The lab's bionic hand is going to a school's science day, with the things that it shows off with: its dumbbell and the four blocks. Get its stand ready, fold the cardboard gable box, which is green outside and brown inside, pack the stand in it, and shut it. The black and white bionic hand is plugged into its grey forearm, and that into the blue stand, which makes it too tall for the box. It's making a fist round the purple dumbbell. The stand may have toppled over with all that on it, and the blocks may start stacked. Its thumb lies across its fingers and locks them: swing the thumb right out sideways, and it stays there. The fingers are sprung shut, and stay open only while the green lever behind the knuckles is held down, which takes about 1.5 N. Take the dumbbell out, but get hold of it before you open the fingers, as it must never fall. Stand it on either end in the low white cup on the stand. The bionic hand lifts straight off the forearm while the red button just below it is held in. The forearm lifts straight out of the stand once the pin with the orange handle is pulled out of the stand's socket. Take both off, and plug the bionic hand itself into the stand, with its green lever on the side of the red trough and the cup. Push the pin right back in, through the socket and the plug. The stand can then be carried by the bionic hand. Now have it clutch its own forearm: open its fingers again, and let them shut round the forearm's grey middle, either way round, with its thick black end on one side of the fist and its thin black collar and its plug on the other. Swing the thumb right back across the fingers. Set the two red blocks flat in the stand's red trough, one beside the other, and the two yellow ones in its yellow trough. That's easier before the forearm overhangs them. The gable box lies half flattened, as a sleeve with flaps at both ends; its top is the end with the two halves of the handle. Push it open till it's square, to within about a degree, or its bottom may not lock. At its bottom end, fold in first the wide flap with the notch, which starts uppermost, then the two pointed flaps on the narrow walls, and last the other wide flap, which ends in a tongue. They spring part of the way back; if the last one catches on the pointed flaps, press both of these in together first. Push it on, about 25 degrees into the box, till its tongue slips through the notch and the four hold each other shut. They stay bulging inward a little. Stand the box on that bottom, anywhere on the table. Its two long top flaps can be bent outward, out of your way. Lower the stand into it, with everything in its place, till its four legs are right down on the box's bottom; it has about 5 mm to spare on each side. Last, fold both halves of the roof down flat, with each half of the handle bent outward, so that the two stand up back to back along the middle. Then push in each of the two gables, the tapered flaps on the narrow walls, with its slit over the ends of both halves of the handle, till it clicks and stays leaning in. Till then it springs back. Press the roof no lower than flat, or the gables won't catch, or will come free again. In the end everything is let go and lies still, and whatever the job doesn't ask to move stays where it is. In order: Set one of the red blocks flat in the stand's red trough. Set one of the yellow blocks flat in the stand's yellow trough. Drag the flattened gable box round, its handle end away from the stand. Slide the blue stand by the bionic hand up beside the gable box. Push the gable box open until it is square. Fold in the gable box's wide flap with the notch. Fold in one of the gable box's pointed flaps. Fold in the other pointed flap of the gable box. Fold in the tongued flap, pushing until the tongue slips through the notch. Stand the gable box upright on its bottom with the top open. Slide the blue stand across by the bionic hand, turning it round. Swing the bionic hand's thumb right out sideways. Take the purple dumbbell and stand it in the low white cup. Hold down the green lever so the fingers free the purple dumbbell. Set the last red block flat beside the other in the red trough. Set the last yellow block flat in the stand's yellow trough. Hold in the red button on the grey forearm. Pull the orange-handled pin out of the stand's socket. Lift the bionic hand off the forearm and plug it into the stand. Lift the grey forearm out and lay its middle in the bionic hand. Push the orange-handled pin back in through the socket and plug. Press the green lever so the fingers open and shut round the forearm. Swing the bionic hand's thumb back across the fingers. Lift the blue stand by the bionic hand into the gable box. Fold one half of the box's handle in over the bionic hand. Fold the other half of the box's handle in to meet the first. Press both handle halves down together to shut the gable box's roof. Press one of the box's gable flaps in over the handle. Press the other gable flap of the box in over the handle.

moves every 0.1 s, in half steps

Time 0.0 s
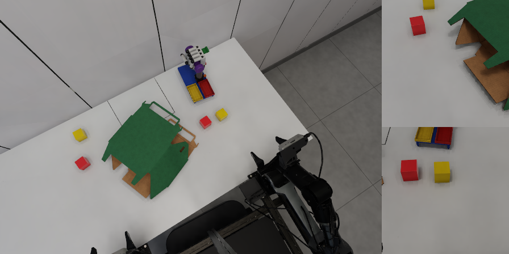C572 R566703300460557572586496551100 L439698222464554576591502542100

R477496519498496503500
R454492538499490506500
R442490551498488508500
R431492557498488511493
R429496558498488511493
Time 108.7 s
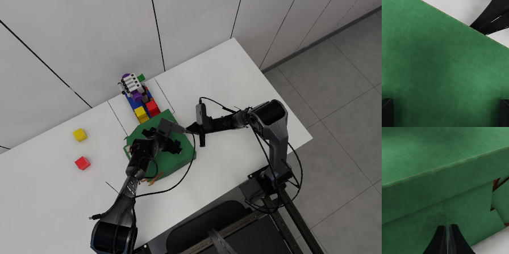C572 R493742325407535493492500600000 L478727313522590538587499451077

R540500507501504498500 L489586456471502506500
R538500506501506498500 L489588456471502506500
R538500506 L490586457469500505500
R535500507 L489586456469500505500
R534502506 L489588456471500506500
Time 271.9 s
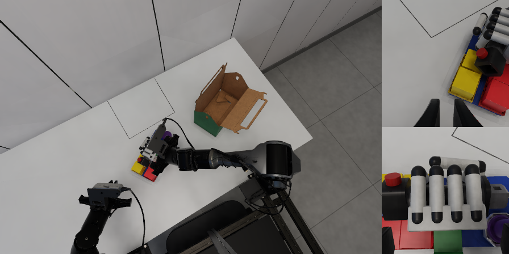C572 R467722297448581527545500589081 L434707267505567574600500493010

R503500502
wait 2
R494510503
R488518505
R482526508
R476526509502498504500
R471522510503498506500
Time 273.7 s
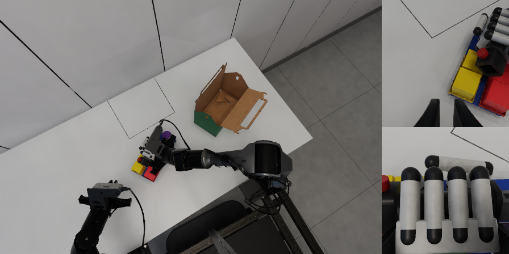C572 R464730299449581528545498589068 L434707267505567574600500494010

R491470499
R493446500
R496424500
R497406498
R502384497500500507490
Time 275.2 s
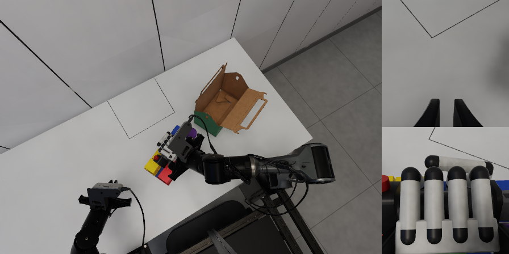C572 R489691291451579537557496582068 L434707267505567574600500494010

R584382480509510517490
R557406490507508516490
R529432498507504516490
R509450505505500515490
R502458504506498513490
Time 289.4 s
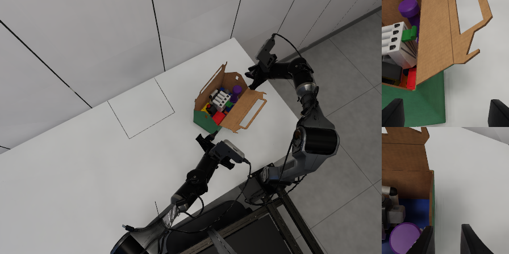C572 R557704378447573543558494581018 L532709308541554573574527438063

R517492545499504513482 L510520511508494514507
R515490541500504512481 L506516510507494511507
R515488541500506512494 L506516510507494511500
R514488536500506512500 L506514510507496511500
R511488532500506512500 L504514509507496509500
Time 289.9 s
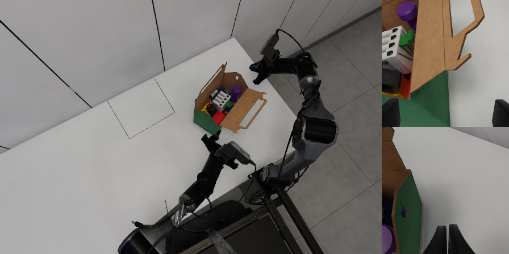C572 R561706384445572542557495582000 L535711309537553576572535440069

R509486528500506512500 L502512508507496509500
R505486526498506511500 L500512507506496506500
R505484524499506509500 L501510505506496506500
R505484524499506509500 L501510505506496506500
R505484524499506509500 L499510506504496505500
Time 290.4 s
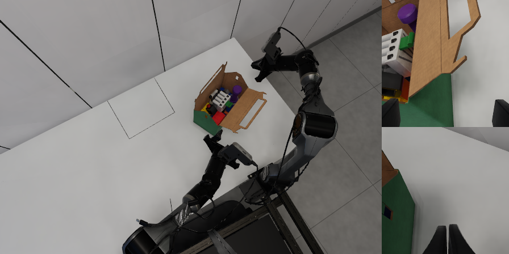C572 R563707387444571542557496582000 L536713309535551578571540442069

R503484518499506509500 L497510505502496504500
R501484514499508509500 L497508505
R498482511499508509500 L495506504
R497482510498508511500 L495506504
R497482510499508509500 L495506504
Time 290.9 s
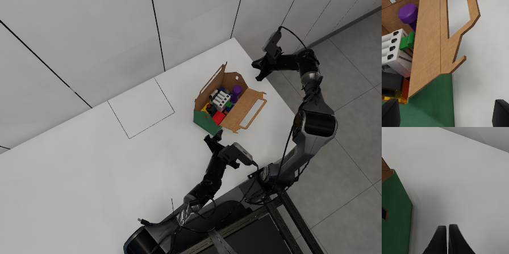C572 R563707388443571543557496582000 L536713310534551579571541443069

R498482511499508509500 L495504504
R498484508498506508500 L496504502
R499488506499504506500 L499500502
R498496503
hold
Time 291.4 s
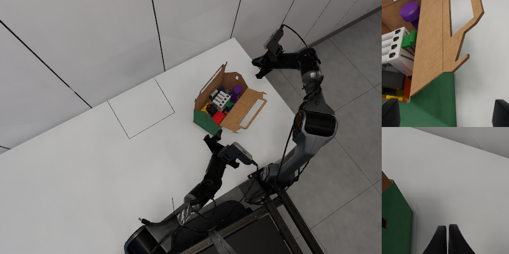C572 R563705389442569544559498581000 L536714310533551579571541443069

hold
hold
hold
hold
L514500515494498494500
L529500529488498486500
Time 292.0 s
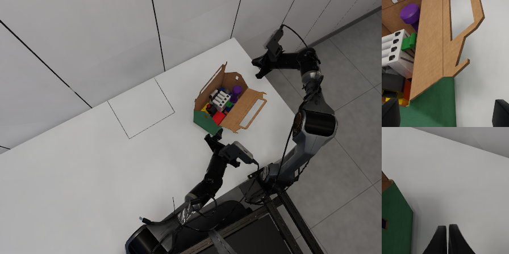C572 R563705389442569544559498581000 L536713311533551579572541443069

L535500539488498486500
L532502535492500490500
L526502531495502492500
L516500521
L513498517
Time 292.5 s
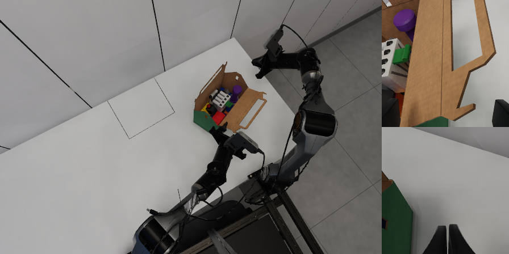C572 R563705389442569544559498581000 L542714318534553577575534443069

L515496518
L515496518
L513498517
L510498515
L509498517
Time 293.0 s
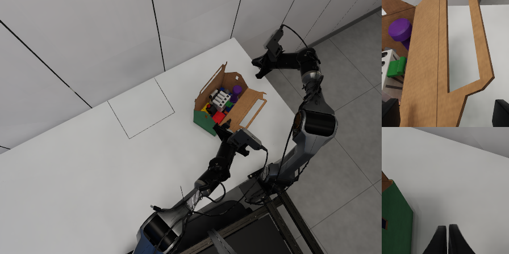C572 R563705389442569544559498581000 L545714321536553577574533442069

L505498515
L501498510
L498498508
L497498505
L497498505
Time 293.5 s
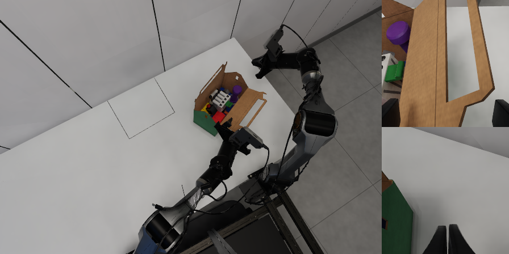C572 R563705389442569544559498581000 L546714322536553577574533442069

L495498504
L495498504
hold
hold
hold
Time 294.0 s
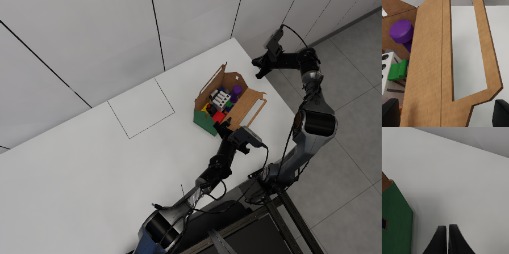C572 R563705389442569544559498581000 L545714323535553577575533443069

hold
L503498499
L504498498
L504498498
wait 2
L497484501502500501480
L492468505502500501480
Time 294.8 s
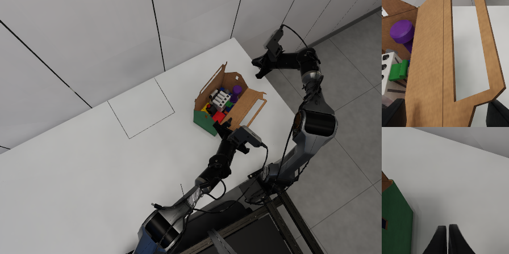C572 R563705389442569544559498581000 L545714323536553577575533442055

L486454508502500501471
L478444513503498502481
L471446518503498502479
L463452523503496502488
L462456524501496503483
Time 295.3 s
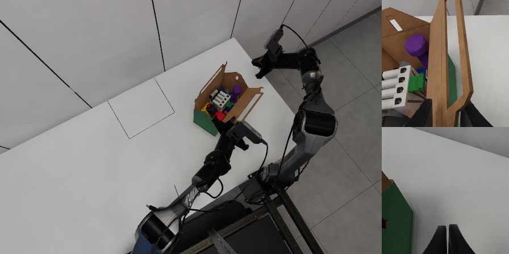C572 R563705389442569544559498581000 L543705325536552577574535442017

L462456524501496503489
L472468516501498503495
L482478508
L489488503
L492492502
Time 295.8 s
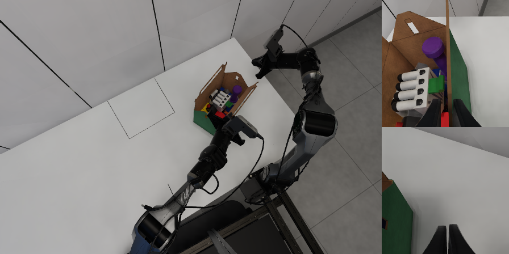C572 R563705389442569544559498581000 L539702328535553577574535442008

L495490501
L495490501
L495492501500498500492
L495492501500498500492
L495492501
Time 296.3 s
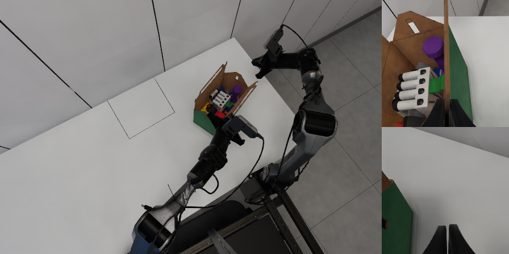C572 R563705389442569544559498581000 L539701328535553577574535442002

L495494501
L497494501
L484492511493500489498
L472490520485500477498
L463492527479500469498
L456498532476500465498
